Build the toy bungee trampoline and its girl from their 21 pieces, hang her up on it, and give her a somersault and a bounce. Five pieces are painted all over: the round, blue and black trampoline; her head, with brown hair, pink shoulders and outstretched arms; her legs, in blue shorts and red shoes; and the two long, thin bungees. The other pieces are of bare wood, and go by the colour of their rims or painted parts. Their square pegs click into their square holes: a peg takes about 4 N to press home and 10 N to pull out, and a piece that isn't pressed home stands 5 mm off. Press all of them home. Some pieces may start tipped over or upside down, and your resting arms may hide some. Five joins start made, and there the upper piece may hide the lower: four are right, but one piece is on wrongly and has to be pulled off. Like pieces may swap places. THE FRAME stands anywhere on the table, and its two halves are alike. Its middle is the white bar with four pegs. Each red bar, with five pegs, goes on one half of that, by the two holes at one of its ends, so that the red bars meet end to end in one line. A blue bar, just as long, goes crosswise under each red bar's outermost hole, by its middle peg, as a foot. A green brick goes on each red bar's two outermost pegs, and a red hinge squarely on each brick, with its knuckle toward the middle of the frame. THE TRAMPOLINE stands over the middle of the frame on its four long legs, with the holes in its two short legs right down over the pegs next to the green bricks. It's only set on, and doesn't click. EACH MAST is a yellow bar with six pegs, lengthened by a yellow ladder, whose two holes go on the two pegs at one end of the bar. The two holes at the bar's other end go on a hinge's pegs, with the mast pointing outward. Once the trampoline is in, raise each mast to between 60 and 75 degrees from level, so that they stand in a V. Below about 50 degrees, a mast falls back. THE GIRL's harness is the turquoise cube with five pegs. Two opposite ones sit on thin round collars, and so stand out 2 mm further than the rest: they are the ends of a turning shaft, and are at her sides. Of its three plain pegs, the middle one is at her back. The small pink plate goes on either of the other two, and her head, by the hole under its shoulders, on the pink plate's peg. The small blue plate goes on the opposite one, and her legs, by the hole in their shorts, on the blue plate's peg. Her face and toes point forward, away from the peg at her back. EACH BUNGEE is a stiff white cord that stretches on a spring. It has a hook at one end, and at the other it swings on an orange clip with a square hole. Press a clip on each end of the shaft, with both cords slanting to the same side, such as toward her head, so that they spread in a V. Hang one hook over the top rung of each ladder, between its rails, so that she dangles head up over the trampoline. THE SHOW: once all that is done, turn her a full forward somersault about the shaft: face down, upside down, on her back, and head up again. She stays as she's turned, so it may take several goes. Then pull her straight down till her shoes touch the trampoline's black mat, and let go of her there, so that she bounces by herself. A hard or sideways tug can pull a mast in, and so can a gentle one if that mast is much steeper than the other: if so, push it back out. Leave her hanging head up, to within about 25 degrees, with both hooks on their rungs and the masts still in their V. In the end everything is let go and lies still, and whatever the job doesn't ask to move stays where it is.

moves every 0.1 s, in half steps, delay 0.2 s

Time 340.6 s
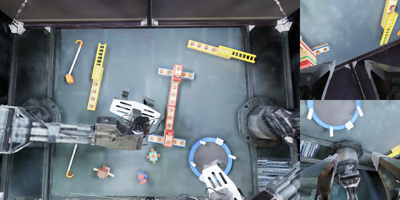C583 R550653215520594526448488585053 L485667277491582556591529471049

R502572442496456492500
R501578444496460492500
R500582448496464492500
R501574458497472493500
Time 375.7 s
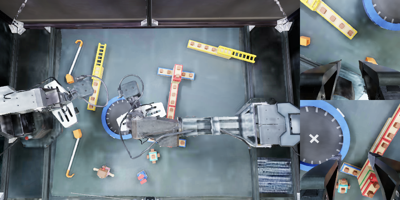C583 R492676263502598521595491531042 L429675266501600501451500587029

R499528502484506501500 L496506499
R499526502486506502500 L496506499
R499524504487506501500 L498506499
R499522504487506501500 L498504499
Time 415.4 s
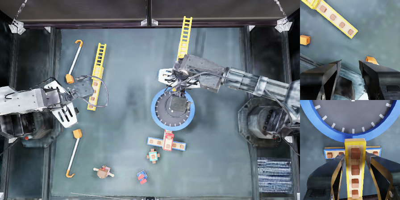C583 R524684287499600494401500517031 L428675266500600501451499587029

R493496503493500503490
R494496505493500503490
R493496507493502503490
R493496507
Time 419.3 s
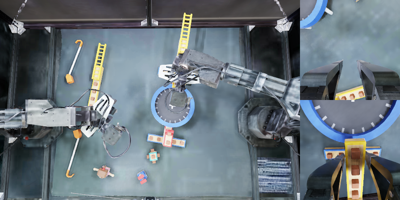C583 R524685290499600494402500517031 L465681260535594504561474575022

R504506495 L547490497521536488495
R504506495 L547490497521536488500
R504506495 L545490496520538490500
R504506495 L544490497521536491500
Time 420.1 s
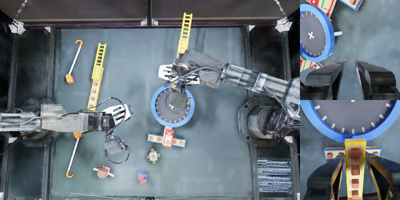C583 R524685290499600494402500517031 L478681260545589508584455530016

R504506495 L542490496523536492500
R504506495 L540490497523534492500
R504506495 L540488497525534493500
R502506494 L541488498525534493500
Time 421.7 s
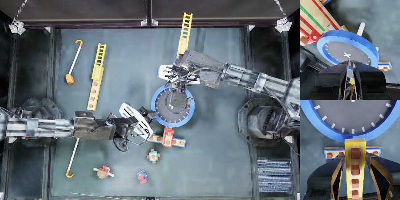C583 R524685290499600495402500517031 L503684260557580520566471430000

R501506496 L553498539536518501500
R501504496 L553498553533510502500
R502506494 L544496552527506500500
R502506494 L535498550517498497500
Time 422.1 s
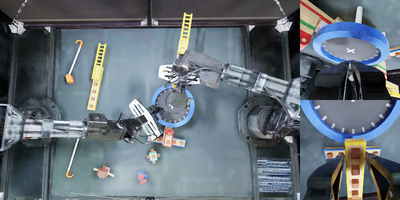C583 R524685290499600495402500517031 L510686263558577527556487418000

R501504496 L531496545510494497500
R501504496 L525496540505494496500
R501504496 L521492535504494495500
R501506496 L516490532502494494500
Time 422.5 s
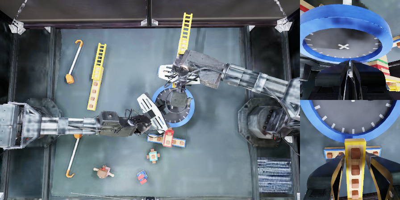C583 R524685290499600495402500517031 L517689271557574536554500416000

R502506494 L516488526502494494500
R502506494 L514486522501496496500
R501504496 L514486522501496496500
R501504496 L512486524501496496500
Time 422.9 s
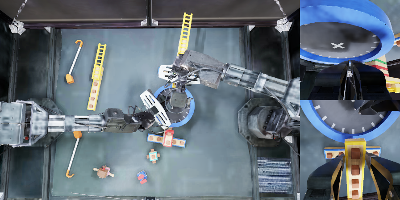C583 R524685290499600495402500517031 L519691275556573539556501417000

R501504496 L512486524501496496500
R501506496 L509482519501496496500
R501504496 L506482512
R502506494 L506480509
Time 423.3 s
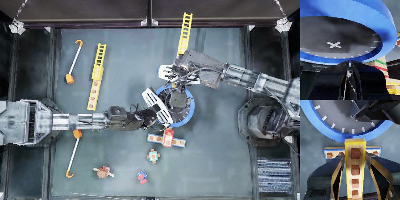C583 R524685290499600495402500517031 L521692277556573540557501418000

R502506494 L504480508
R501506496 L504480508
R501504496 L504480508
R501504496 L504480508
R501506496 L504482508
R501504496 L501484506
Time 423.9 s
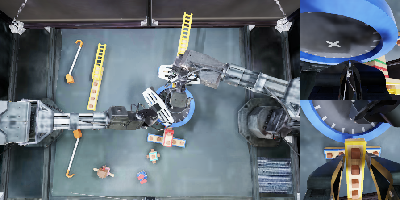C583 R524685290499600495402500517031 L521692278556573540558501418000

R502506494 L500486503
R502506494 L500486503
R501504496 L502486501
R501504496 L502486501
R501504496 L502486501
R501506496 L500488500
R502506494 L500488500
R502506494 L502486501
R501504496 L502486501
R501504496 L500488500
R501504496 L500488500
R501506496 L502486501
R501504496 L502486501
R502506494 L500488500
R502506494 L500488500
R501506496 L502486501
R501504496 L502486501
R501504496 L502486501
R501506496 L500488500
R501504496 L502486501
R501504496 L502488501
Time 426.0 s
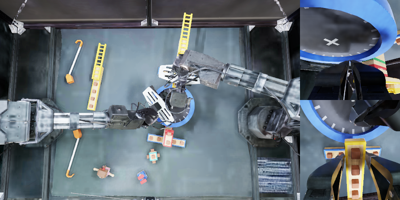C583 R524685290499600495402500517031 L521691279556572540558501419000

R502506494 L500492500
R502506494 L500492500
R501506496 L500490500
R501504496 L500490500
R501504496 L500490500
R501506496 L500492500
R502506494 L500492500
R502506494 L500494500
R501504496
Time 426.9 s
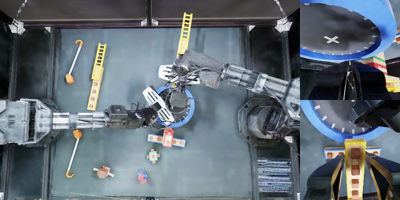C583 R524685290499600495402500517031 L521690279556572540558500419000

R501504496
R501504496
R501506496
R502506497 L499514502
R500504497 L499528502
R500504497 L497540500
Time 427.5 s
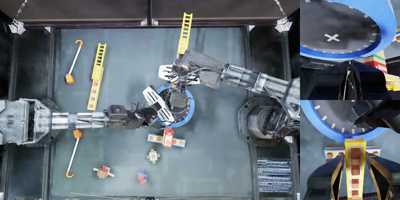C583 R524685290499600495402500517031 L522689279557572540558500419000

R502506497 L496552499
R502506497 L490562497498498506500
R500504497 L485564497496496509500
R500504497 L482554497496496509500
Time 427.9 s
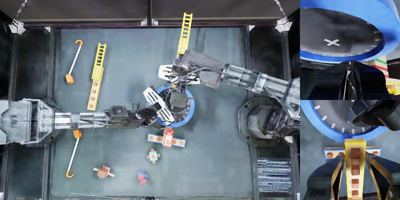C583 R524685290499600495402500517031 L522693279558571541558499419000

R502506497 L484548495494496508500
R502506497 L484546495494496508500
R500504497 L481546496494496508500
R500504497 L480548498495496511500
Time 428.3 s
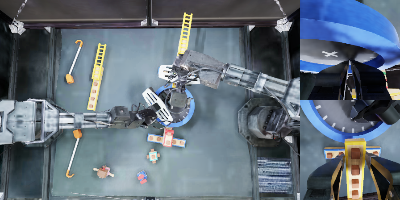C583 R524685290499600495402500517031 L521698279556572540560498420000

R502506497 L479550495495496511500
R502506497 L475556494493494513500
R500504497 L475560494493494513500
R500504497 L472562494492494514500
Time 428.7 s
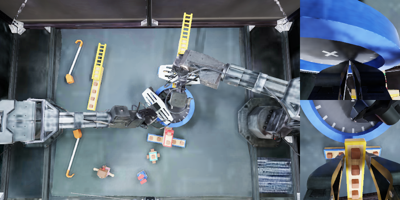C583 R524685290499600495402500517031 L521698279556573539561497420000

R502506497 L473562493493496513500
R502506497 L472562494495496514500
R500504497 L473562493497496515500
R500504497 L472562494497496515500
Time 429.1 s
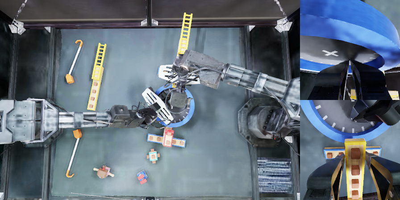C583 R524685290499600495402500517031 L521698279556573539561495421000

R502506497 L472562494495496514500
R502506497 L472562494495496514500
R500504497 L473562493497496515500
R500504497 L473562493497496515500
R502506497 L474562496497496515500
R502506497 L474562496497496515500
R500504497 L474562496497496515500
R500506497 L466574495489490515500
R502508497 L460586498484486515500
R500504497 L456596495481484519500
R498502499 L450606494484486523500
R498500499 L448610494485488524500
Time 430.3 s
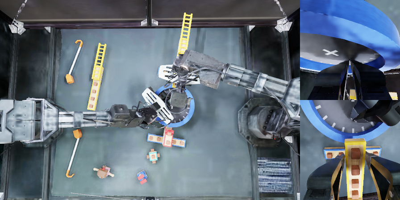C583 R524685290499600495402500517031 L521698279556574538563492423000

R497498498500500500490 L443618493488488526500
R496496499 L444616492488490526500
R493492500500500503490 L444616492491490526500
R493488500 L444614492491490526500
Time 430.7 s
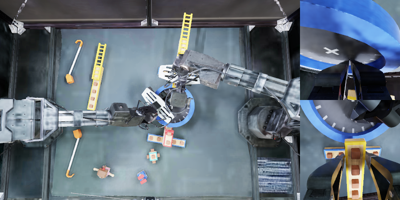C583 R524685290499600495402500517031 L521698279555575536565489425000

R492486501 L444614492491492526500
R490482500501500506490 L445614494493492527500
R489478502501500506490 L444614492493492527500
R487476501503500507490 L444614492493492527500
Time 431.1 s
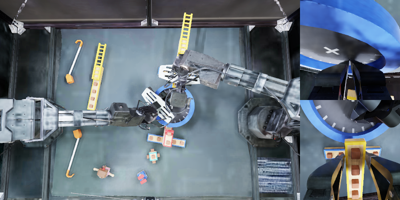C583 R524685290499600495402500517031 L521698279555575536565488425000

R486472502501500508490 L444614492493492527500
R485468504501500508490 L446614493493492527500
R483466503503500510490 L446614493493492527500
R483462503503500510490 L443616493493492527500
R483458503502500511490 L443616493493492527500
R482456504502500511490 L446614493493492527500
R482454504503500512490 L444614492493492527500
R482452504503500512490 L443616493493492527500
R482450501503500512490 L446614493493492527500
R482450501503500512490 L446614493493492527500
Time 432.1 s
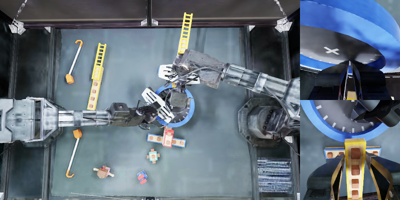C583 R524684290499600494402500517031 L521698279555575536565488425000

R482448501503500512490 L443616493493492527500
R483450503503500512490 L443616493493492527500
R480450503503500512490 L443616493493492527500
R482452501503500512490 L443616493493492527500
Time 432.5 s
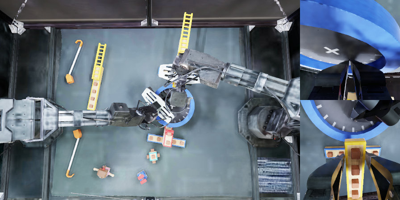C583 R524684290499600494402500517031 L521698279556575536565488425000

R482452501503500512490 L443616493493492527500
R480452500503500512490 L443616493493492527500
R481454499503500512490 L443616493493492527500
R480454500503500512490 L443616493493492527500
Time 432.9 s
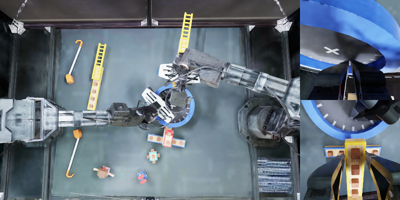C583 R524683291500600494402501518031 L521697279556575536565488425000

R480454500503500512490 L443616493493492527500
R481454499503500512490 L443616493493492527500
R480454500503500512490 L443616493493492527500
R480454500503500512490 L443616493493492527500
R486472502507500507490 L446610496493492527500
R490488503511500505490 L449606495494494525500
R492490504510500503490 L448606494494494525500
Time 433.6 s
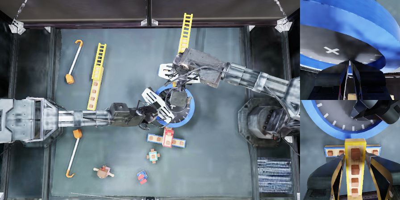C583 R524683291500600495402501518030 L521698279556575536565488425000

R496492502506500502490 L452600495497496525500
R499494502502500501490 L458590497499498522500
R500494500 L461584496500498520500
R500496500 L465578497501498518500
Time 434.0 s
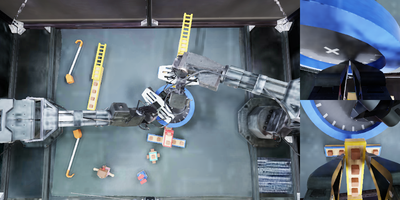C583 R524684290501600498402501517030 L521698279556575536565488425000

R498496499 L467574498501498518500
R499496502499500502490 L468570499500500517500
R500498500 L471566499500500517500
L474560498501500516500
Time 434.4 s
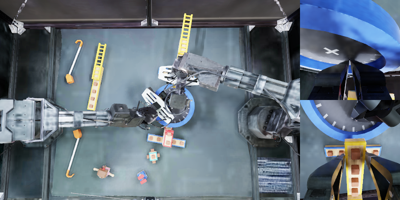C583 R524684290501600498402501517030 L521698279556574537564490424000

R501498498 L476558500499500514500
L476558500499500514500
L476560500499498514500
L474560501499498514500
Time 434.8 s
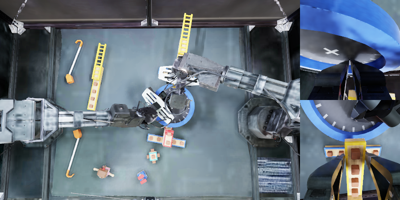C583 R524684290500600498402501517030 L521698279556574537564490424000

L476558500498498513500
L474558498498498513500
L474558498498498513500
L476558500498498513500
L476558500498498513500
L476558500498498513500
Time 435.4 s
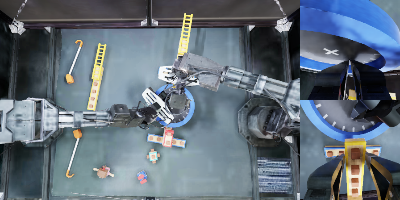C583 R524684290500600498402501518030 L521698279556574538564491423000

L476558500498498513500
R499498502 L467574498495494516500
R496494502 L458590497490490520500
R495490504502500504490 L452602495488490523500
R493482507 L445614494486488527500
R491476506504500505490 L438624494486486527500
R490472507504500508490 L434634492486486529500
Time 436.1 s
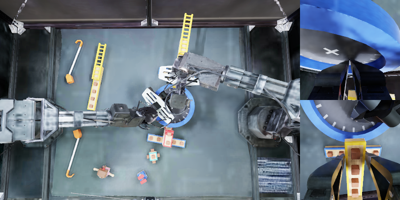C583 R524684290500600497402501518030 L521698279556574537564490424000

R489472509504500508490 L434632492488486531500
R489472509505500506490 L434630492488488531500
R490474507505500506490 L434632492489490532500
R489474509505500506490 L434632492490490530500
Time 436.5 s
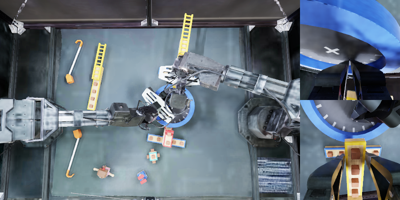C583 R524684290500600497402501518030 L521698279555575536566487426000

R489474509505498506490 L436632493490490530500
R490474510505498506490 L435632495490490530500
R489474509505500506490 L435630495492492531500
R489474509505500506490 L435630495492492531500
R489474509505500506490 L435630495492490531500
R489476509505498506490 L435630495492490531500
R489476509505498506490 L436630493490490530500
R489476509505500506490 L436630493490490530500
R489476509505500506490 L435630495492490531500
R500500500500500500490 L500500500500500500500
hold
L494512501
R498496503 L492518501
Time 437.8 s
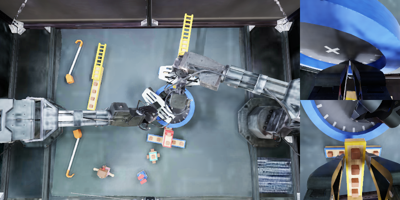C583 R524684290501600496402501518031 L521697278555575535566486426000

R498496503 L492518501
R496498505503500502490 L492512501
R496498505506500505490 L492508501
R496498505506500505490 L491510509510504510500
R496498505 L491510516519512511500
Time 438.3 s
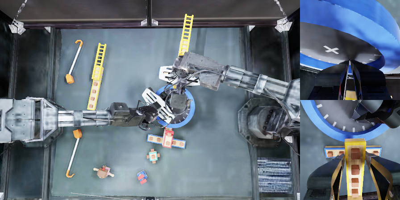C583 R525684289501600496402501518031 L521697278555575535566486426000

R496498505 L493514513516510509500
R495496506 L494522505508504506500
R495496506 L488542503503500507500
R494496505 L483562503499498509500
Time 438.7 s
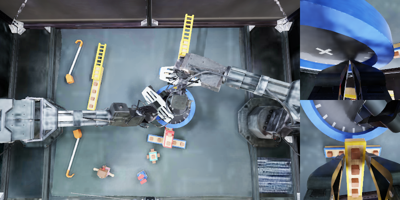C583 R525684289500600497402500518031 L520697280555574539563494422000

R494494505 L476572500493494513500
R494490505 L464586499488490516500
R491486506504500505490 L456596495486488519500
R490482507504500505490 L448610494485486524500
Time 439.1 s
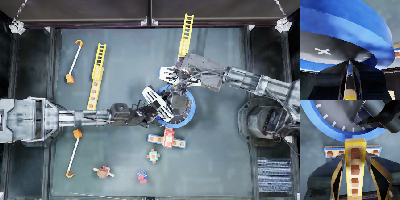C583 R525684289500600497402500518031 L521698280555573539563494422000

R489474509505500506490 L444616492484488525500
R486468509506500509490 L440624494486488527500
R485464511506500509490 L439626493487488528500
R483456513507500510490 L438628490489488529500
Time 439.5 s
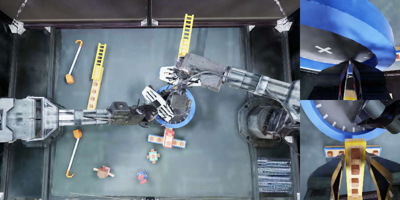C583 R525684289500600497402500518031 L521698281555574537565490424000

R483458513507500510490 L438628490489488529500
R482456511506500512490 L438628490489490529500
R480452510508500513490 L438628490489490529500
R479448512508500513490 L437628491490490530500
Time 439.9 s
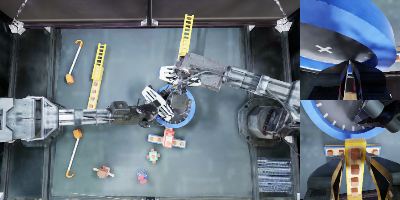C583 R525683290500600498402501518031 L521698281555575537565489425000

R479444512508500516490 L439626493490490530500
R477444511508500516490 L437628491490490530500
R476444510508500516490 L437628491490490530500
R477446508508500516490 L438628490490492530500
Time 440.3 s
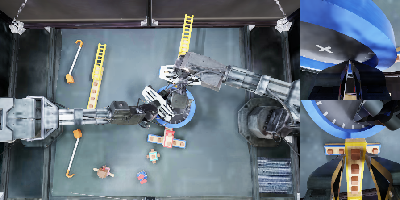C583 R525683290500600498402501518031 L521698281555575537565489425000

R477446508508500516490 L438628490490492530500
R476442510507500517490 L438628490492492529500
R474438508509500519490 L437626491492492529500
R473434510509500519490 L437628491493492530500
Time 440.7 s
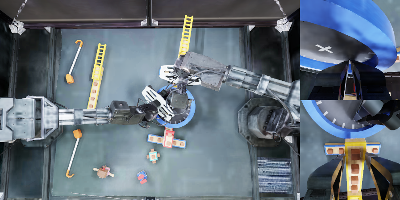C583 R525683290500600498402501518031 L521698281555575537566488425000

R473434510509500519490 L437630491492492531500
R473436510509500519490 L437628491492492531500
R472436512510500520490 L437628491492492531500
R473436510510498520490 L436628493492492531500
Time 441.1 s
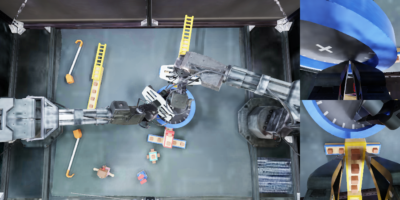C583 R525682290501600498402501518030 L521697280555575537566488426000

R473436510510498520490 L436628493493492530500
R473438510509500519490 L436628493493492530500
R473438510509500519490 L437628491493492530500
R473438510509498519490 L437628491493492530500
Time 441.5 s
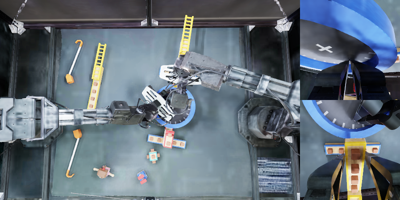C583 R525682290501600498402501518030 L521697280555575537566488426000

R473438510510498520490 L437628491492492531500
R473438510510500520490 L436628493492492531500
R473438510509500519490 L438628494493494530500
R473438510509498519490 L437628491493494530500
